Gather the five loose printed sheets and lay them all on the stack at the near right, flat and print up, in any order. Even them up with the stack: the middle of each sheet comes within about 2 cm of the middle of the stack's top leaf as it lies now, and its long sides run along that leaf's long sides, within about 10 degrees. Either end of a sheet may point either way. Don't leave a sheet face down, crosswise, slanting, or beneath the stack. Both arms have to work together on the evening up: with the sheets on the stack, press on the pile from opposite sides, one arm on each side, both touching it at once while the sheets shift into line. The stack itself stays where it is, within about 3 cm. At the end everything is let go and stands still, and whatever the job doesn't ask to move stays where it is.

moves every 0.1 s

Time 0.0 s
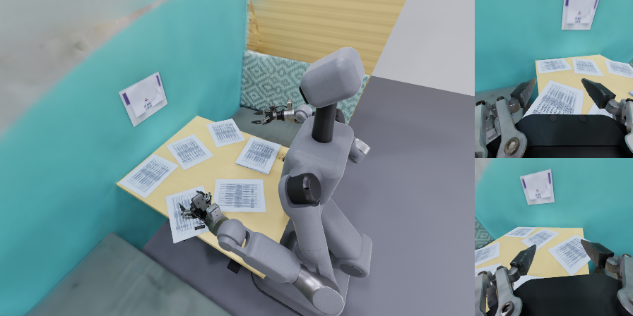C546 R523692521405525521522500598089e665705460 L444695382432525569571499570088e573705294

R499502502500497498500
R498505504500493495500
R498507509501490492493e513468550
R497508512501488491493e514457559
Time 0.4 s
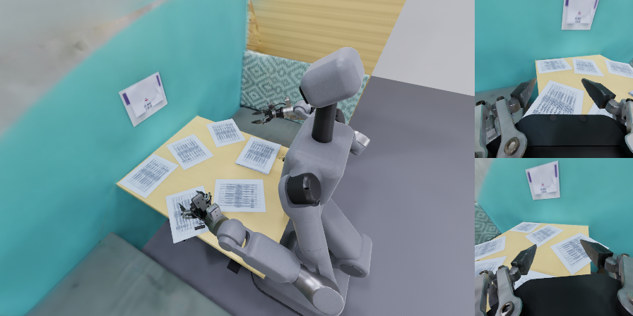C546 R522694522406531510510499599086e667698472 L444695382432525569571499570088e573705294

R497514513502486488489
R497514514502485488493
R497512515503485488490e495447559
R496511516504485489493e491443557
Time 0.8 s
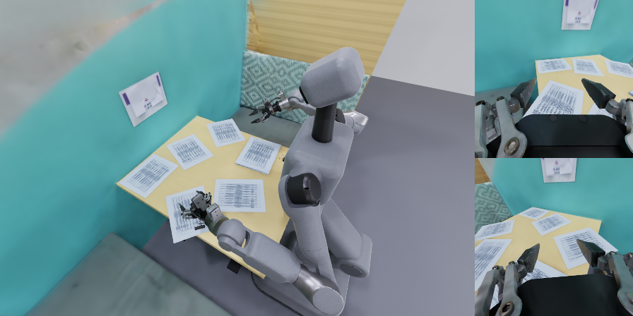C546 R520698526411545491488496599075e666680494 L444695382432525569571499570088e573705294

R496515515505484487490
R496515515504485488493
R496515514505485489490
R496515514506485489493
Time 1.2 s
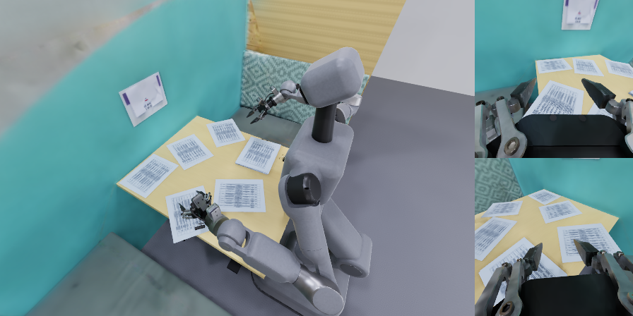C546 R518703530424560475464494593064e657661512 L444695382432525569571499570088e573705294

R495513515507485489490
R495513515508485489493
R495514514508485490490
R496515513508484490493
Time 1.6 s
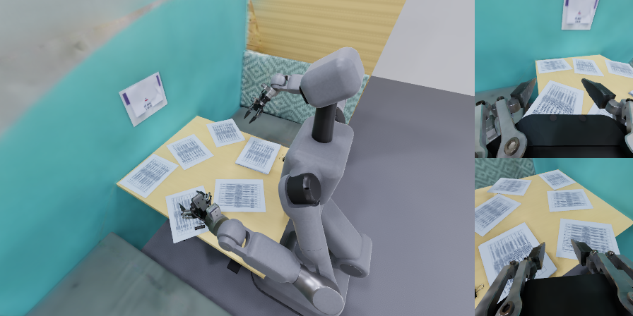C546 R516708535439572466443490582053e643642524 L444695382432525569571499570088e573705294

R497517513509485490490
R497516514510485490493
R497516512510485491490
R496516513510485492493
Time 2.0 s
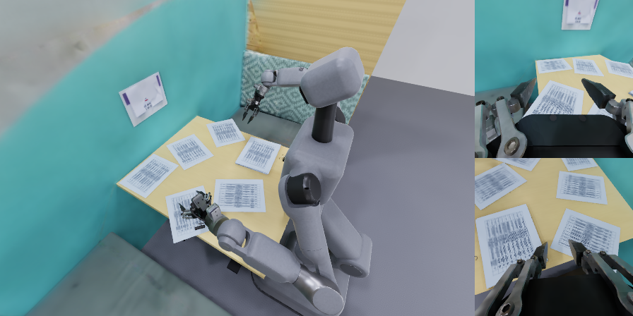C546 R513713539456583465425487565043e626628529 L444695382432525569571499570088e573705294

R497516512510485493490
R497516512511485493493
R497515511511485494492
R496515511511484495495
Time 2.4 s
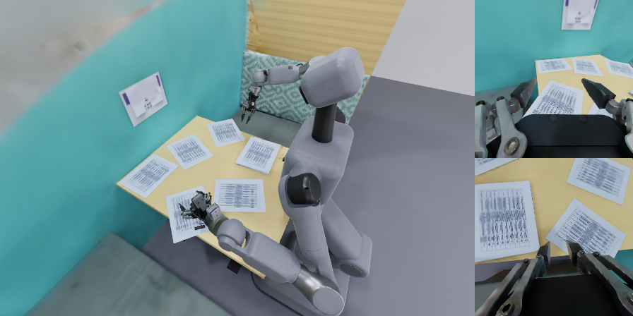C546 R512718544470591471412485544033e612621530 L444695382432525569571499570088e573705294

R496515511512484496500
R496515511512485497500
R496514510512485498500
R497515510512485498500
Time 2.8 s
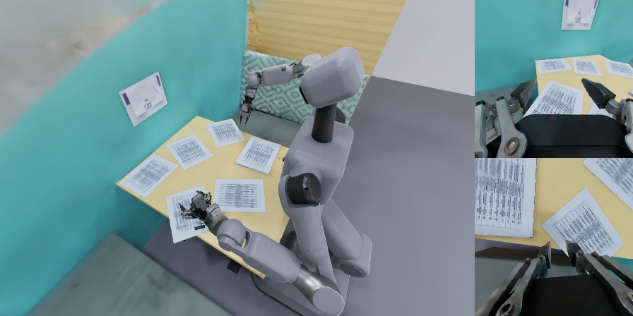C546 R510723548477595480404482524032e604619530 L444695382432525569571499570088e573705294

R496514508512485499500
R496515508511485500500
R497515507511484500500
R497515508512484501500
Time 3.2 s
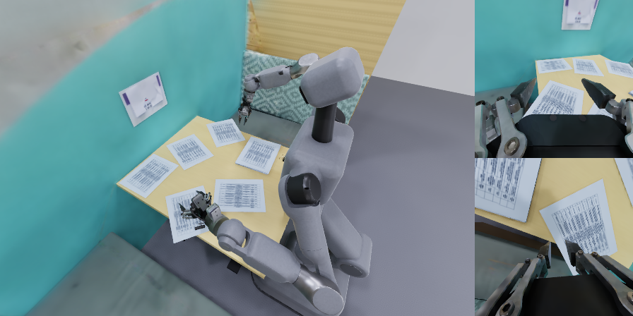C546 R508729553480598495402480495032e599618529 L444695382432525569571499570088e573705294

R497514506510486502500
R499513504508489502500
R500511503506491501500
R501507500503495500500
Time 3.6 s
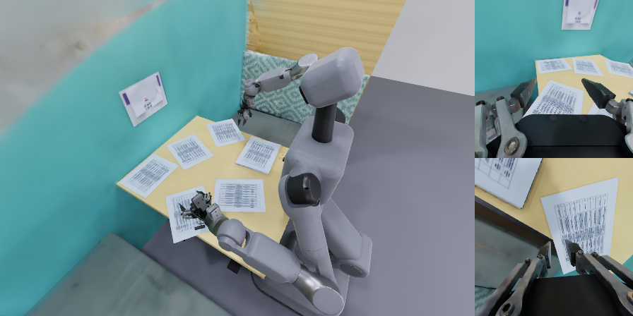C546 R506733555477597503405478478032e600618529 L444695382432525569571499570088e573705294

R500506501503496501500
R499506503504494502500
R501508503504493502500
R501508503504494502500
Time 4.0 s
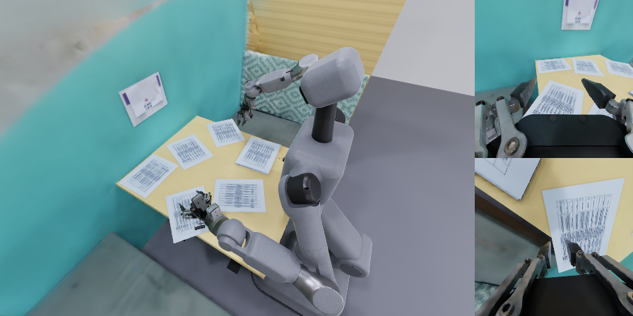C546 R505734557474596507408477469032e601619529 L444695382432525569571499570088e573705294

R501508502504495501500
R501505500502497500500
R501503499
R501502499
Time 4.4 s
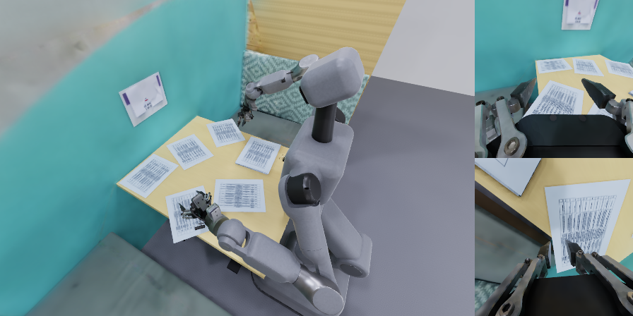C546 R506736557473596508409477465032e601619530 L444695382432525569571499570088e573705294

R501502500
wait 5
R501509499
R501517498
R503523498
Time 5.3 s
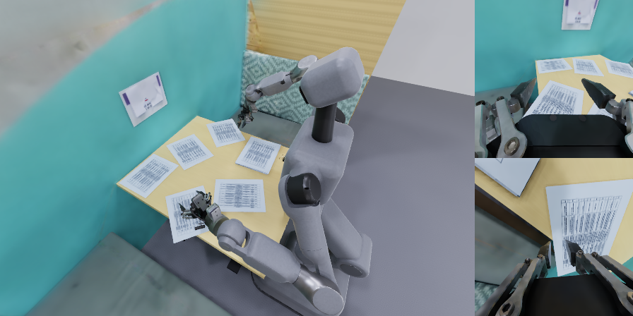C546 R506740557473596508409477465032e600621530 L444695382432525569571499570088e573705294

R502523499
R502518500
R502512500
R500507500
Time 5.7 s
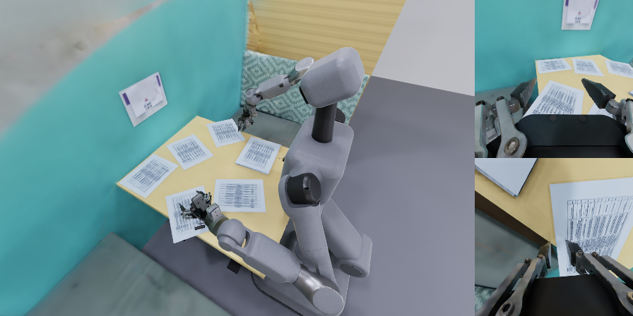C546 R506747557473596508409478465032e598623530 L444695382432525569571499570088e573705294

R500505500
R500503500500500500485
R500501501500500500485
R499501501500500500487
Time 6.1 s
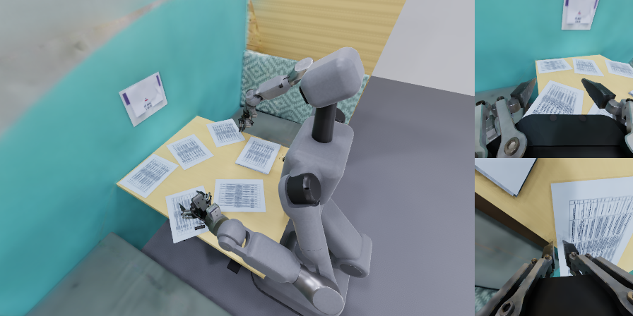C546 R506748557473596508409478465019e597623530 L444695382432525569571499570088e573705294

R499501500500500501494
hold
hold
R500500500500501500486
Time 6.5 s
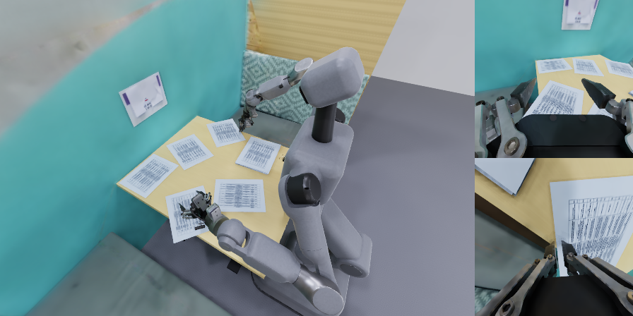C546 R506748557473596508409477465012e597623531 L444695382432525569571499570088e573705294

R500500500500501500486
R500500499500500500492
R500500499500500500493
R499500500500500500493
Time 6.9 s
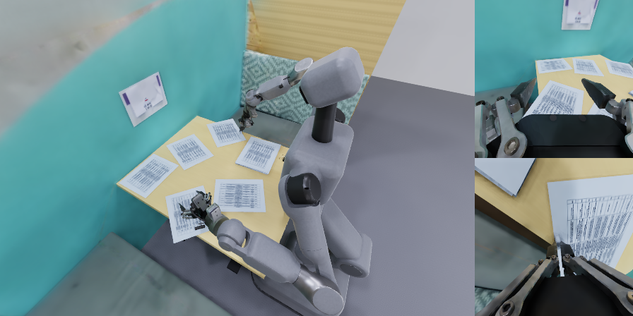C546 R506748557473596508409477465009e597623530 L444695382432525569571499570088e573705294

hold
R500492500
R500484500
R498475500
R498471500
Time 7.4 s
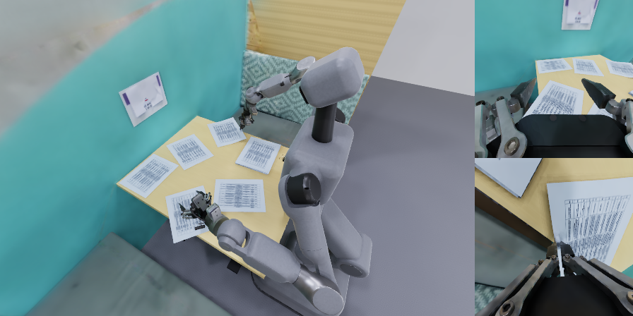C546 R507742557474596508409478465009e599622530 L444695382432525569571499570088e573705294

R497480500
R497491501
hold
hold
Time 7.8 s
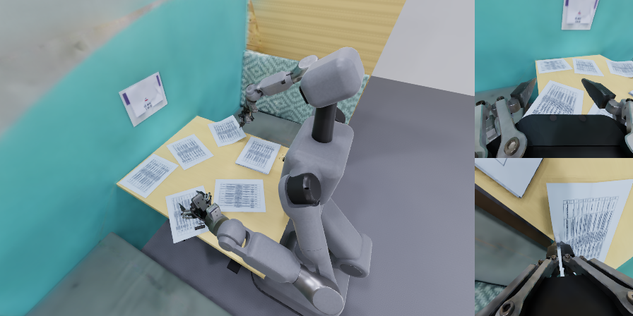C546 R506739557473596508409477465009e601620530 L444695382432525569571499570088e573705294

hold
R501499493500503499493
R501499485500506498493
R500499475501508497493
R500499469501510497493
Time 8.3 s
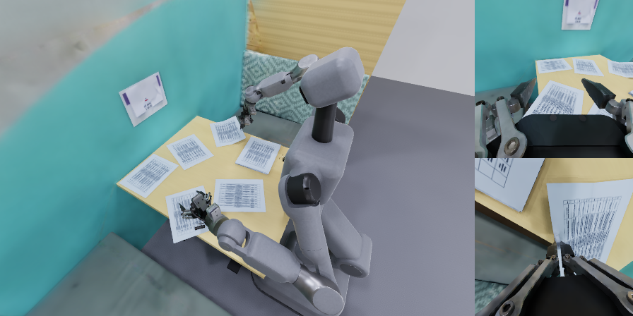C546 R507739551478597512405481476009e599619529 L444695382432525569571499570088e573705294

R500499463501511496493
R501499462501512495493
R501498460500512495493
R503499461500512495493
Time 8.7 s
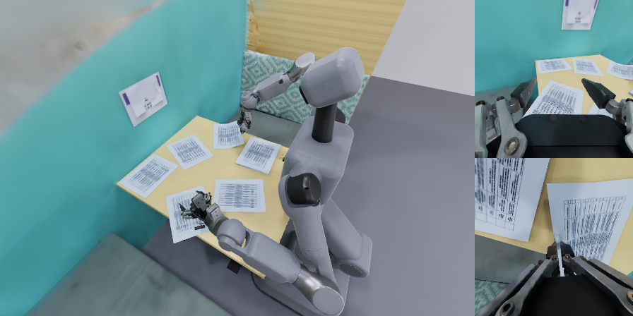C546 R508738537487598516401488495009e594616528 L444695382432525569571499570088e573705294

R507501462500511495493
R509502462500511495493
R512501463500511495493
R514501463499510495493
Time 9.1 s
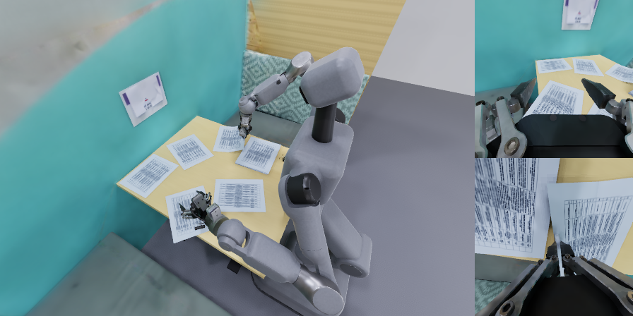C546 R512738524496598518401493511009e588615527 L444695382432525569571499570088e573705294

R517501465499509495493
R520501468499508496493
R522501469499507496493
R524501470498506495493e495493496
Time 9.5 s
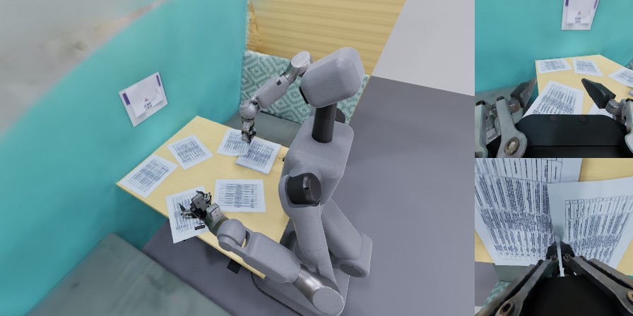C546 R521738510505599516403501526009e586614526 L444695382432525569571499570088e573705294

R525501472498506495493e495490495
R526500476500506496493
R527500476499505496493
R527500474498504496493
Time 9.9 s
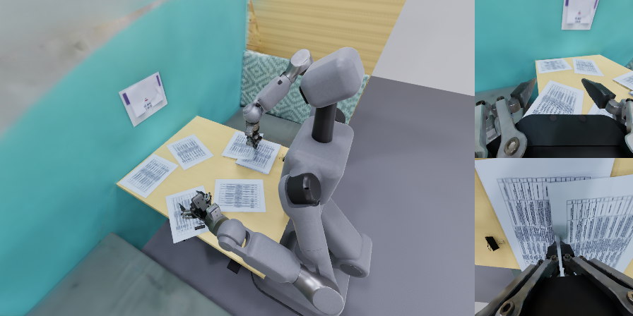C546 R531739499512599512407508535009e584609524 L444695382432525569571499570088e573705294

R528499479500504496493e481462476
R529498481501503496493e482465476
R531500483500502495493
R529502484500501496493
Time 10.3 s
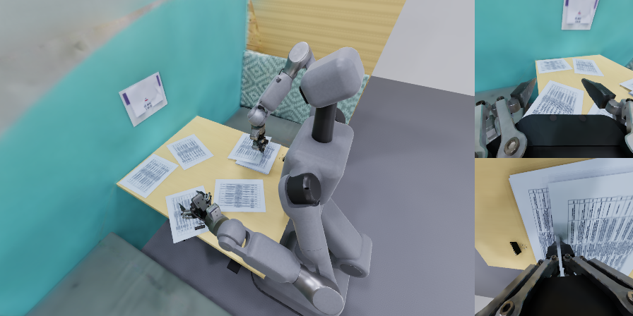C546 R542739490518598510409513539009e579599517 L444695382432525569571499570088e573705294

R519502490e491485487
R517502493500500498493
R517503495500501498493
R517504493499501497493e491490489
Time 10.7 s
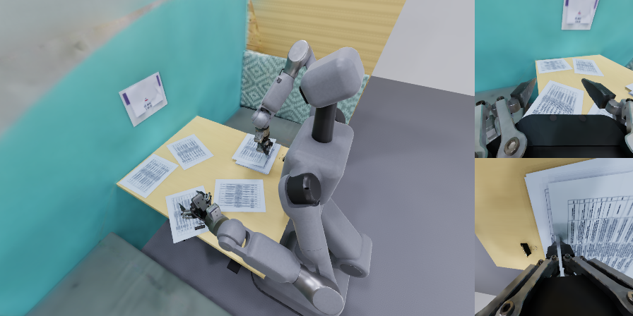C546 R549740486521597508410516540009e577596514 L444695382432525569571499570088e573705294

R514504493e486486484
R509502500
R509501499
R508501498e489488484
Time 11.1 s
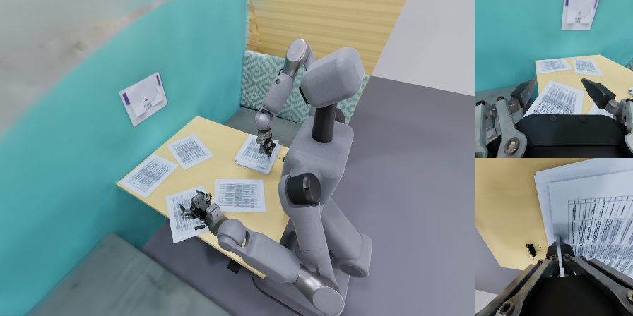C546 R553741484522597508410517540009e574592510 L444695382432525569571499570088e573705294

R508500497500500499493e485484479
R508499501
R508500500500500499493
R507501498e487490482
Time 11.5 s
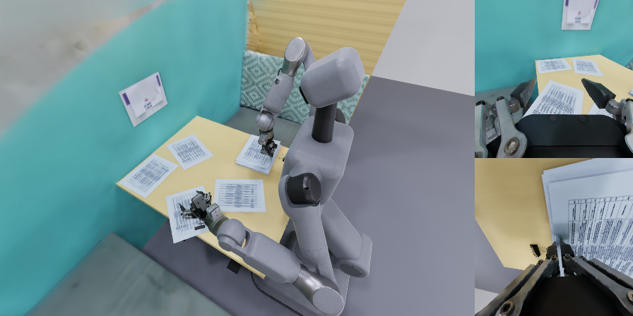C546 R555741483523597508410518540009e571589506 L444695382432525569571499570088e573705294

R504501499e487490482
R502499505
R501500503
hold
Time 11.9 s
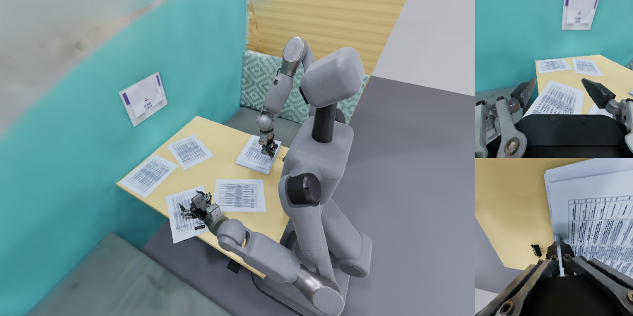C546 R556741483524597507410519540009e568586501 L444695382432525569571499570088e573705294

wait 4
R500500500500500500517
R500500500500500499517
R500500500500500499514
R499500500500500500505
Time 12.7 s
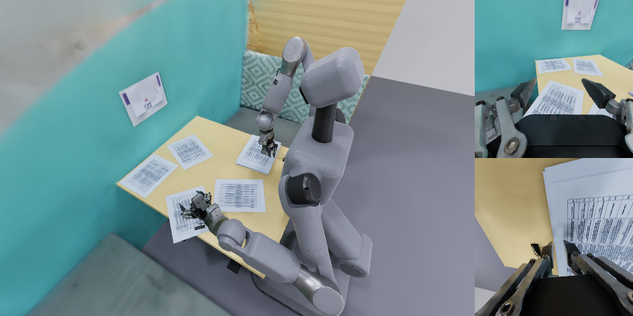C546 R556741483524597508410519540024e568586501 L444695382432525569571499570088e573705294

hold
hold
hold
R496494500
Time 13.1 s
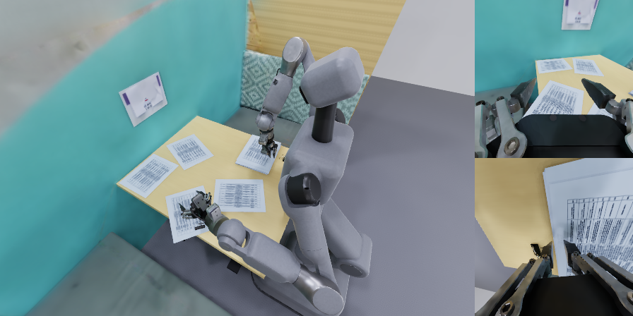C546 R556741483524597508411519540024e568586500 L444695382432525569571499570088e573705294

R492489502
R481484506501498501500e496482477
R475482508501496502500e495481473
R470482513502493502500
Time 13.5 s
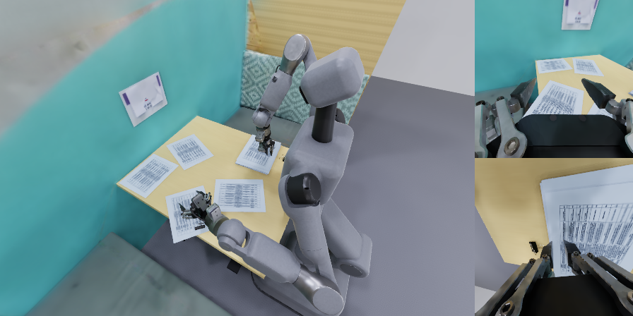C546 R550735484524597508409519536024e567581494 L444695382432525569571499570088e573705294

R467483514502491502500
R463486512502490503500
R462487512502491503500e500500500
R463489511501491503500e500504506
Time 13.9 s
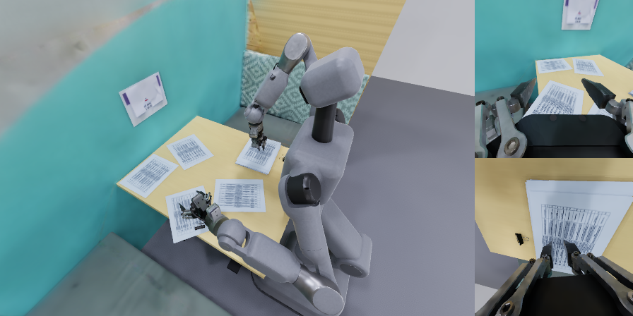C546 R537730489520597513404516524024e566579491 L444695382432525569571499570088e573705294

R462492509500491503500
R464494510500491502500
R464494511501491502500e495509508
R464495511501491503500e496512513
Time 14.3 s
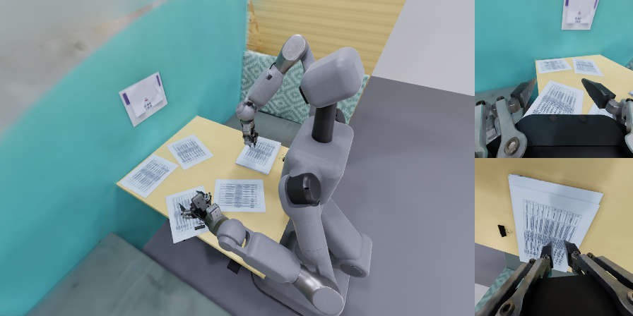C546 R523727493515598516401513510024e564581492 L444695382432525569571499570088e573705294

R463497508499492503500
R463497509500491502505
R463497511501491502505
R464498510500491502500e492515511
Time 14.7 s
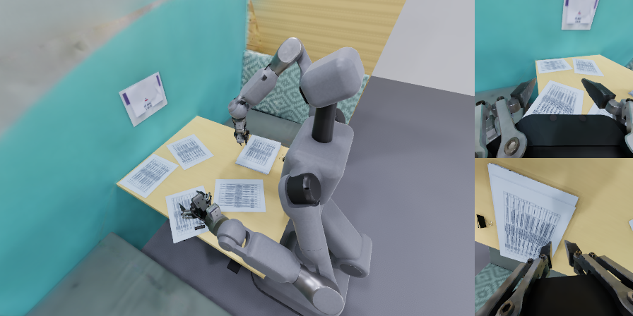C546 R509726497510598518401511497028e560585493 L444695382432525569571499570088e573705294

R464499511500491502500e494518515
R463501508499492503500
R463500509500491503500
R464501510500491502500
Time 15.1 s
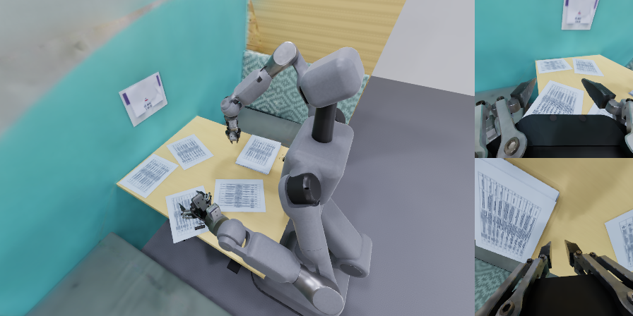C546 R494726500504598518402507484028e556591497 L444695382432525569571499570088e573705294

R464501510500491502500e489520509
R464502511500491502500e490522512
R464504508498492502500
R464504510499492502500
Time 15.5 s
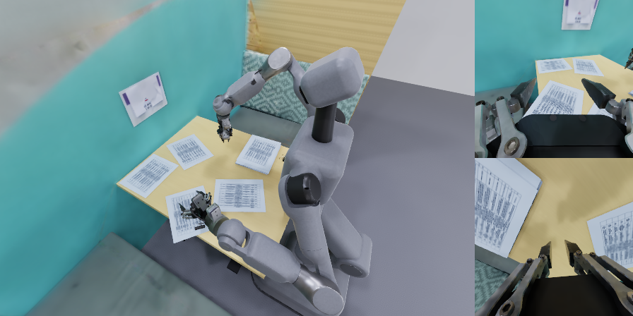C546 R481727504500599517405505470028e552598499 L444695382432525569571499570088e573705294

R464504511500491502500
R464505510500491502500e488524506
R464506510500491502500e488527508
R464508508498492502500
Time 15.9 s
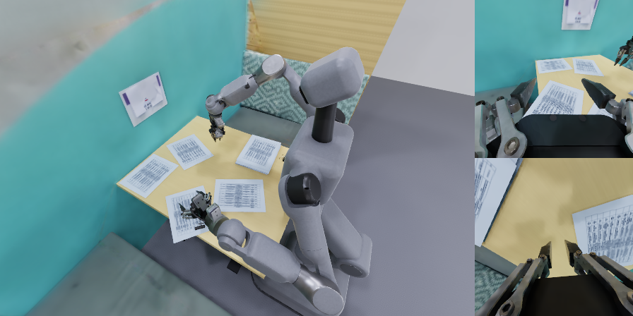C546 R467729508495599516410503457028e546607500 L444695382432525569571499570088e573705294

R465508510499492502500
R478505507500495502500
R482506505500496501500e494518504
R479507506499494501500e493522504
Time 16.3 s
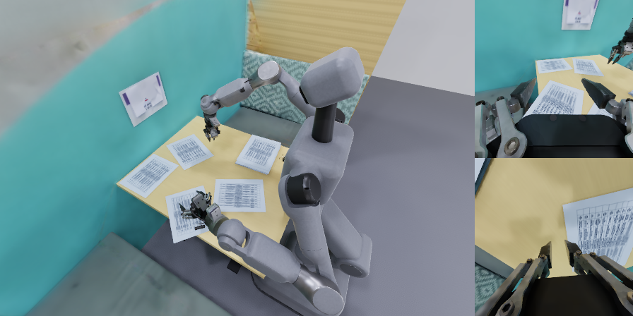C546 R459731511493598516413502450028e542613500 L444695382432525569571499570088e573705294

R478508505498495502500
R487504504
R490504502500498501500
R489505502500497500500e497515503
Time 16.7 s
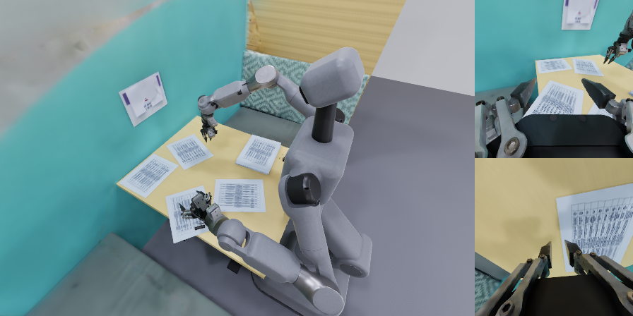C546 R452733513490599514417500445028e540619500 L444695382432525569571499570088e573705294

R490505503500497500500e497517504
R491505500
R493504502499499501500
R492503502500498501500
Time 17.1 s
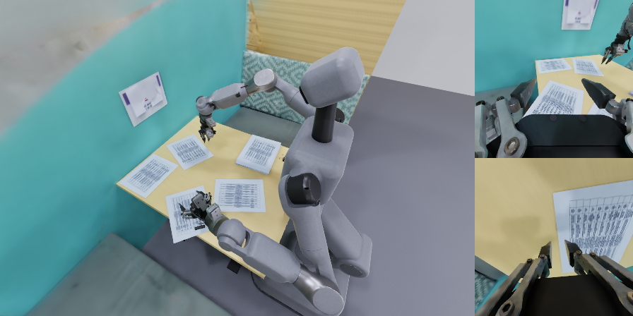C546 R449735513489599513418499443028e539624501 L444695382432525569571499570088e573705294

R493503502
R493503501500498500500e499513503
R495502501e500511504
R497502498
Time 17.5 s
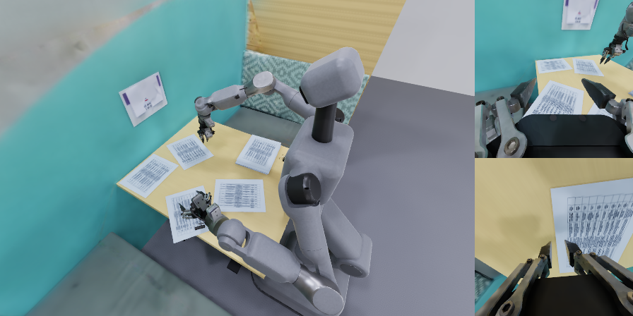C546 R447736514489599513420499441028e538627501 L444695382432525569571499570088e573705294

hold
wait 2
R500505501
R501510500
R501517500
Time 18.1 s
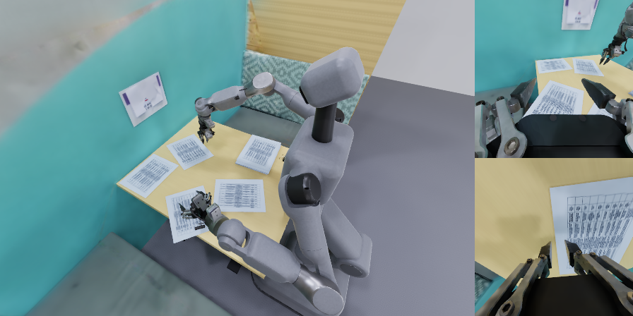C546 R447738514488599512419498441028e538629501 L444695382432525569571499570088e573705294

R502521501
R502520501e500516504
R501516501e501516505
R500513498
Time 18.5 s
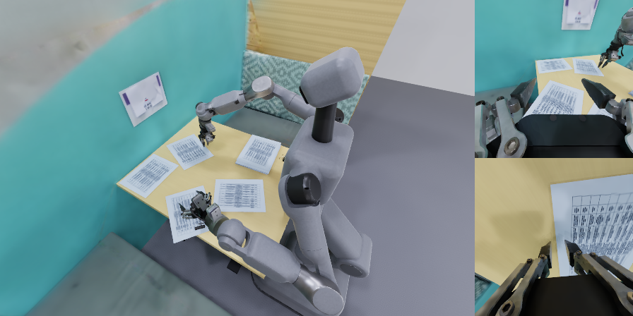C546 R447745514489599513420499441028e537634502 L444695382432525569571499570088e573705294

R500510499
R500507501
R499505501
R500503500500500501472
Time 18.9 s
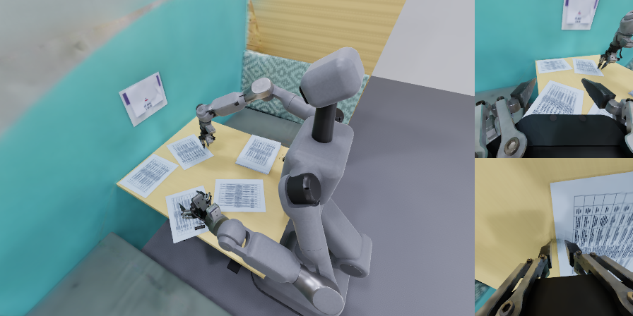C546 R447748514489599512419498441024e537636502 L444695382432525569571499570088e573705294

R500501500500500501472e502503503
R501500501500500500481
R500500500500500500493
R500500500500500500493
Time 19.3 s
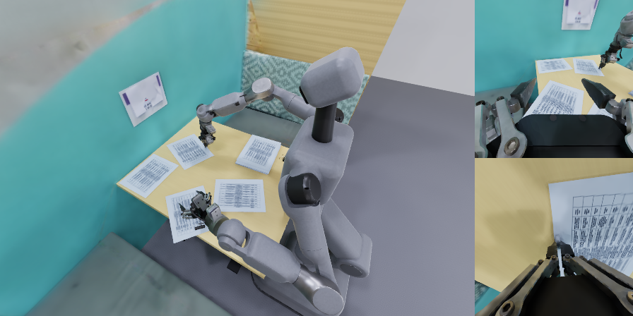C546 R447748514488599512419498441009e538636503 L444695382432525569571499570088e573705294

R500500500500500500493
R500494499
R500488499
R498481500
R498477501
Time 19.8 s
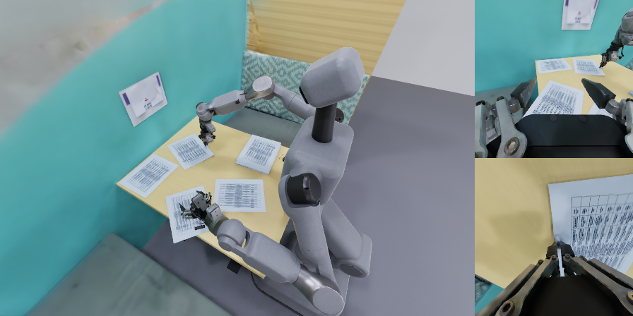C546 R448744514489599512419498441009e538634503 L444695382432525569571499570088e573705294

R498484501
R498492501e503501503
R500498500e502504503
hold
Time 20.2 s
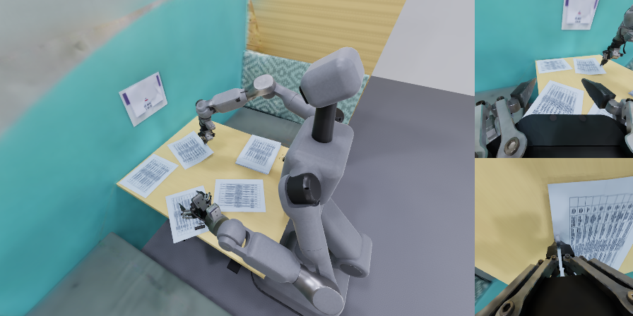C546 R447741514488599512419498441009e539633504 L444695382432525569571499570088e573705294

hold
hold
hold
R507500498501503499493
R513500496501506499493
